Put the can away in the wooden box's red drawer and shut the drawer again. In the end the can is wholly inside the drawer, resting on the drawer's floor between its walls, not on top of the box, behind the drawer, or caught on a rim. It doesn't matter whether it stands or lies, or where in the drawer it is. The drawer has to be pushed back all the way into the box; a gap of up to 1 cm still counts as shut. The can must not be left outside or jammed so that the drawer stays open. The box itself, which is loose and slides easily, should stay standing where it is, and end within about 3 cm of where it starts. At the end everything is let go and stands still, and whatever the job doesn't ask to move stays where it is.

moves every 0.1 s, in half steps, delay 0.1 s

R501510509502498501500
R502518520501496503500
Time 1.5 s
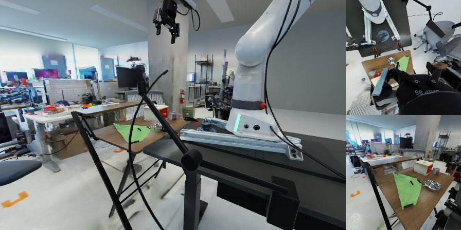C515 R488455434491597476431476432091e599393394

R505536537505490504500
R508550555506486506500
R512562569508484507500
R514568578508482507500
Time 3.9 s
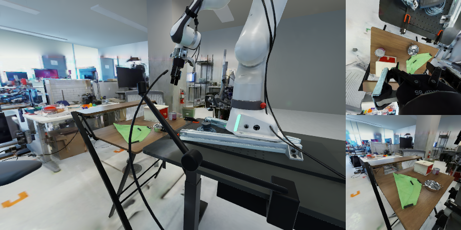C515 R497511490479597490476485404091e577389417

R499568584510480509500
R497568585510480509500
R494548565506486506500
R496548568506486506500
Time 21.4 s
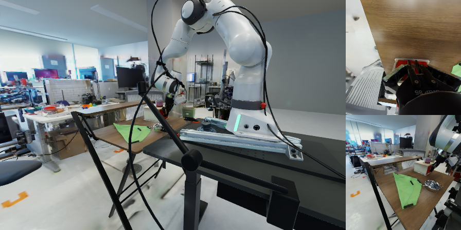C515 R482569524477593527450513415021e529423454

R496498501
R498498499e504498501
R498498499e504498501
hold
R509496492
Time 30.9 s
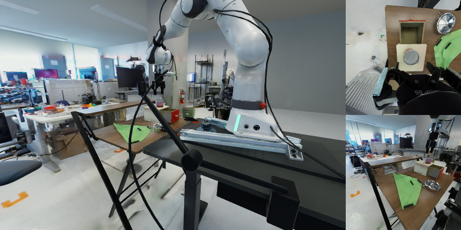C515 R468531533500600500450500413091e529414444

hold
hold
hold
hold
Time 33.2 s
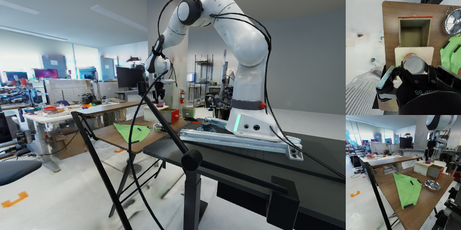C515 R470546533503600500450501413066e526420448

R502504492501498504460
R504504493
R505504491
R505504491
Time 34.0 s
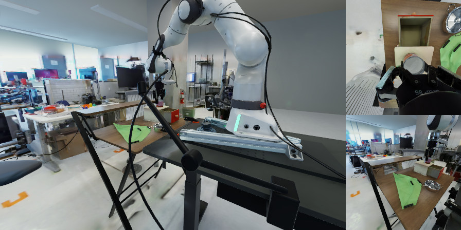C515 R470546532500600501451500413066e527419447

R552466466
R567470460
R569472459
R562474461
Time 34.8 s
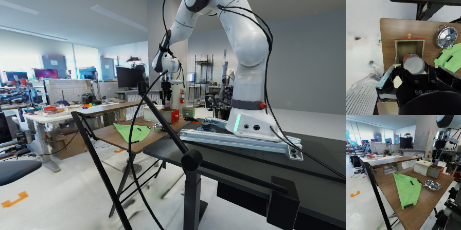C515 R484546521500600498450498413066e534409442

R524476497
R521476500
R515474507
R512474508
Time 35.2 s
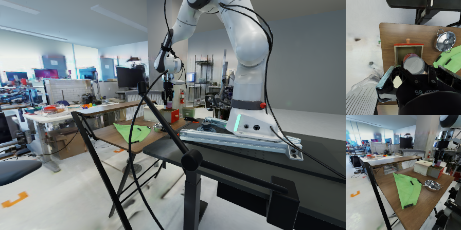C515 R487547518500600498450498414066e536407440

R512474508
R514474509
R512474510
R508474513
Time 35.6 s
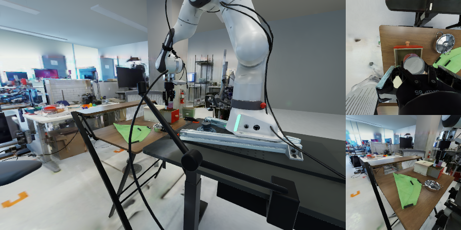C515 R489547516500600498450498414066e537406440

R503474516
R500474519
R498474520
R498474520504498499490
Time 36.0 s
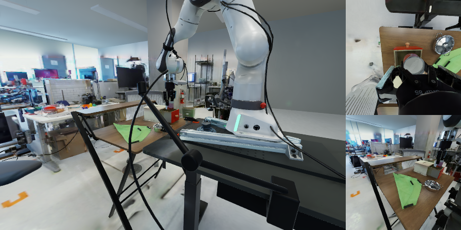C515 R490546515500600498450498413066e538405439

R497476518
R496484513
R498492508
R497498503
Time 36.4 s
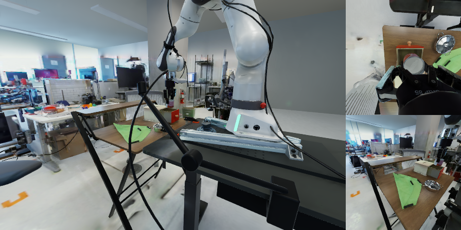C515 R490543518499600500451500413066e539404439

hold
hold
R498504499
R498504499
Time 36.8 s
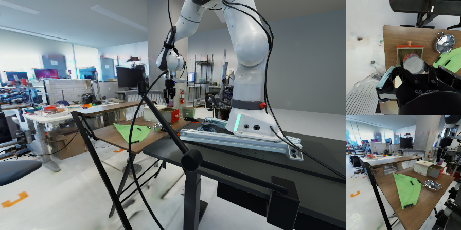C515 R490543518499600500451500413066e539404439

R499506502
R499506502
R499506502
R499506502
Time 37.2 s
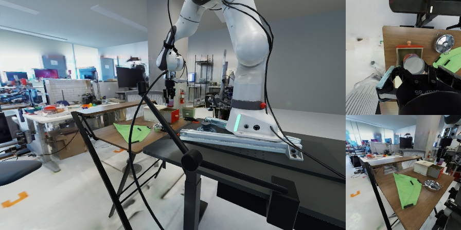C515 R490543518500600500450500413066e539404439

R499504502
hold
hold
hold
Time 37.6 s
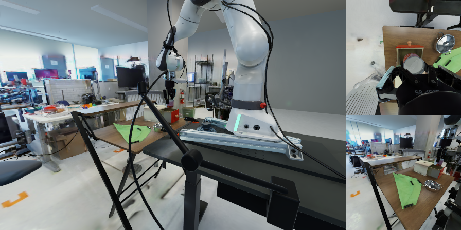C515 R490544518500600500450500413066e538405439

hold
R497512503
R496526505
R496544507
R493558510
R490568512
R488572511
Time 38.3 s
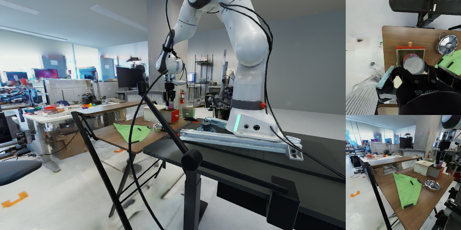C515 R491549518502600499451500413066e536408441

R489554509
R489548509503498505490
R488542511502498507490
R489538509502498507490
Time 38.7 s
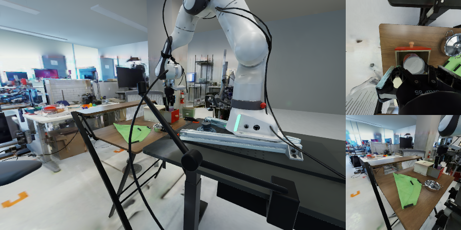C515 R490557518503600499450501413066e532412444

R491528510502498507490
R493524508502498507490
R493522508501498509490
R494522506501498509490
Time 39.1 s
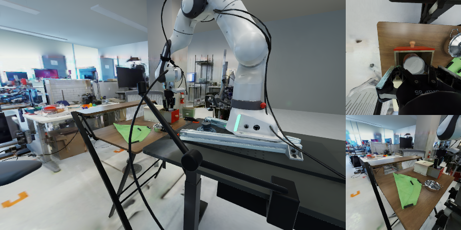C515 R490561518504600500450501413066e530415446

R494518506501498509490
R494520506502498507490
R492520506502496507490
R492520506502496507490
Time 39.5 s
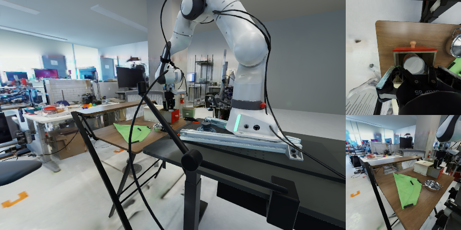C515 R490564518503600499450501414066e529416447

R494514506502498507514
R494510506502498507507
R494506506502498507506
R494502506502498507500
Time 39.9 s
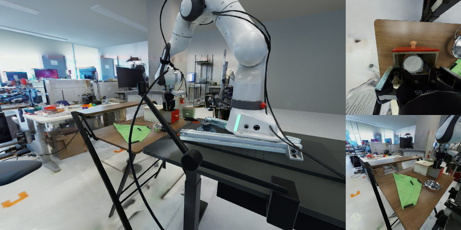C515 R490566518503600500450501413072e528417447

R494502506500498506500
R494502506500498506500
R496504505500498506500
R499504504
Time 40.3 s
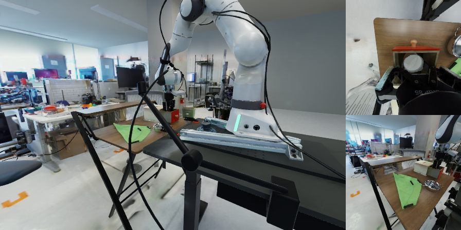C515 R489566519501600500450500413072e529417448

hold
hold
hold
hold
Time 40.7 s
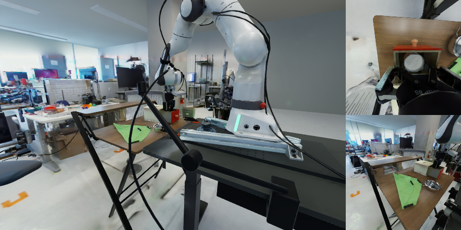C515 R489566519500600500451500413072e529418448

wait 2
R501486498
R503472499
R503446499
R503418497
R509394490
R520380483
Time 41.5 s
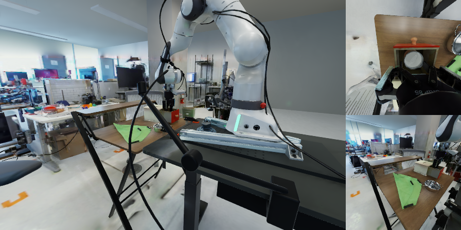C515 R488562521498600501451500413072e530415447

R551404464503500499460
R577434442506500500460
R585464434506502500460
R592480428510500503460
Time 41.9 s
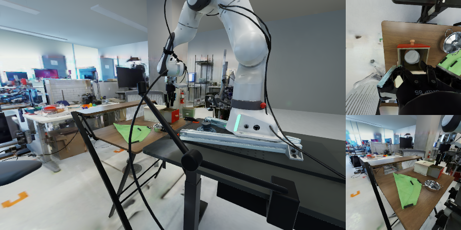C515 R492551520496600502451500413054e537408442

R592484428511498504460
R583484434511496505466
R578500436510496507476
R573516441512498510486
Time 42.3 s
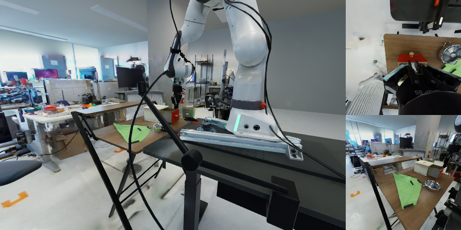C515 R502552513495600507450504413019e542403439

R552516453508498509500
R534534465508498509500
R515546479510498509500
R505564489510498509500
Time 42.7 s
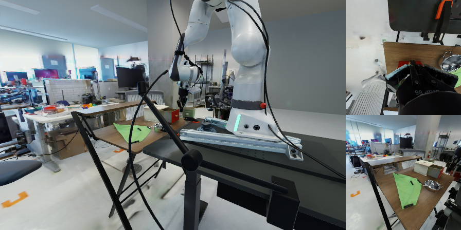C515 R511556507491599512451506413005e546402440

R504582495510498507496
R492574504507498504514
R477562514505500504500
R457536524
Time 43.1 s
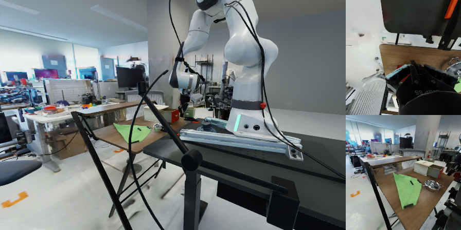C515 R512567505486597518451509413009e547408453

R442518532503500503491
R431506539503498503486
R426500542502498501488
R422500543
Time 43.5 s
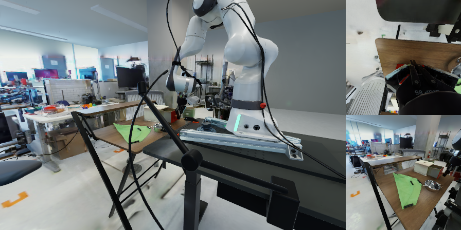C515 R506570510485597520451510414005e544413456

R417500543
R436500530
R443502528
R450504526
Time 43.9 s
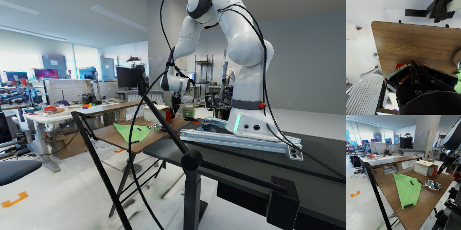C515 R496570515485597520453510413005e536416453

R452502527
R462500522
R463500518
R468500515
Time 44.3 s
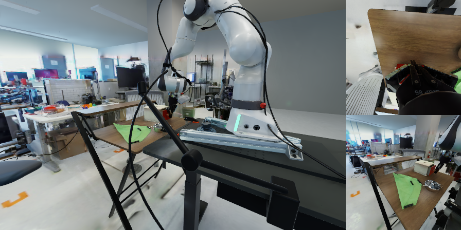C515 R491570518485597520452510413005e532418452

R471498514
R471498512
R476498509
R476496509
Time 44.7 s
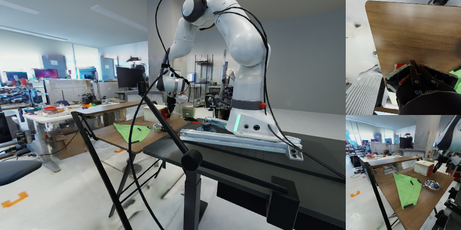C515 R488570520484597520452510413005e530419452

R476496509
R476494509
R479494508
R484496505
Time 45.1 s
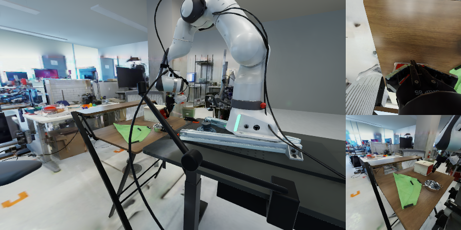C515 R486570521484597520452510413005e529420451

R488496505
R491496503
R491496501
R491496501
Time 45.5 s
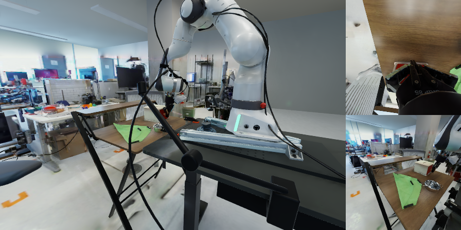C515 R485570521484597520452510413005e529420451

R489496501
R491496501
R493496502
R496498501
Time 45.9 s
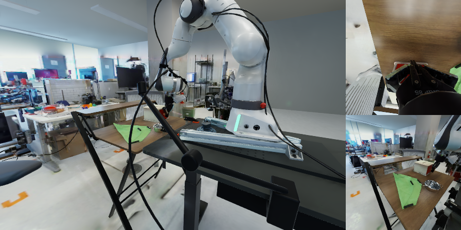C515 R484570521485597519451510413005e528420450

hold
hold
hold
R513494493500500500514
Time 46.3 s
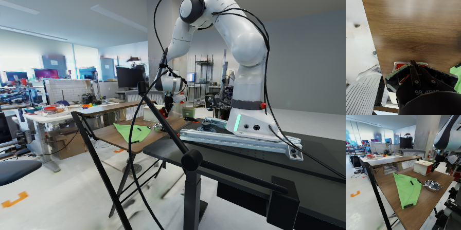C515 R484570522485597519451510413005e528420450

R525490487500500500512
R543476476500500500533
R563460465500500500523
R571428459500500500540
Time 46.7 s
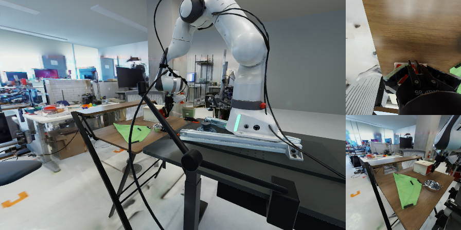C515 R485570521486597519451510414022e528419449

R570400457502498501539
R561390458501496503540
R552392455499496502537
R541414454497496501536
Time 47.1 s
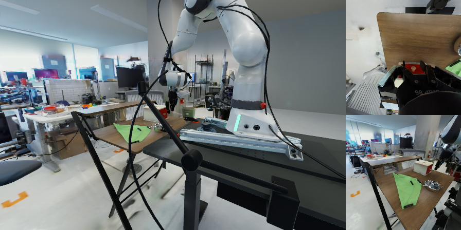C515 R492559520486597521450511414060e534411445

R535434456496496499526
R527460460496498499517
R523478465496498499508
R520490471
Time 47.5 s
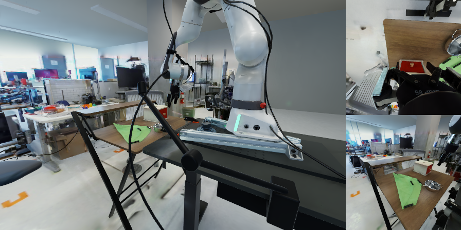C515 R494550518485597520451511414091e539404439

R518494474
R518494476
R517494478
R515492479
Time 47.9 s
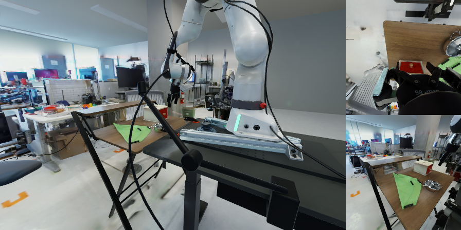C515 R495550516486597520451510413091e540403438

R509492486
R504492493
R501496498
hold
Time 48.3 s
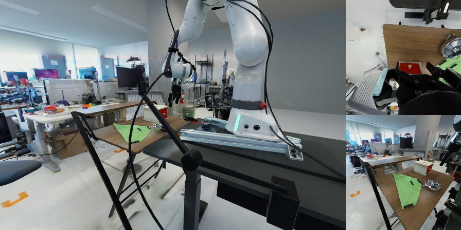C515 R497549514485597519451510413091e542402437

hold
R499504502
R499504502
R499504504
R499504504
R499504504
R499504504
R499504504
R499504504
R499504504
R499504504
R499502504
R497502503
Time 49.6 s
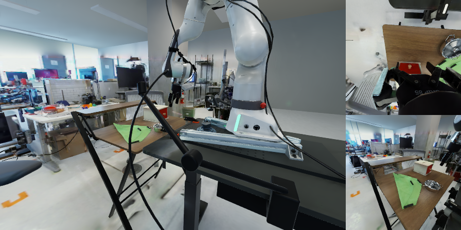C515 R497549514485597519451509413091e542402437

R497500503
R497500503
hold
hold
hold
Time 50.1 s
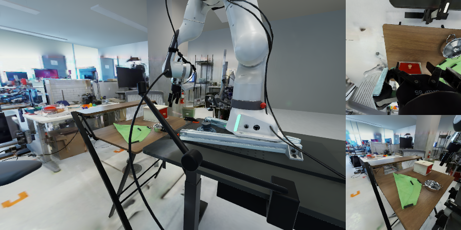C515 R497549514485597519451510413091e542402437

done
